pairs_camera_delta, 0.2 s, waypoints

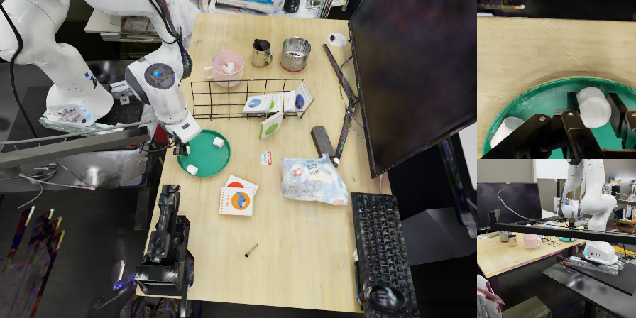R -183 -34 916, -1 46 89, 5 -89 46, 30. Camera 822, 1 -46 -89

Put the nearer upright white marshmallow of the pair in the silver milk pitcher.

position x=+2 y=+4 z=-1 rotation rx=+0.1 ry=+0.6 rz=+0.3 grip=-7
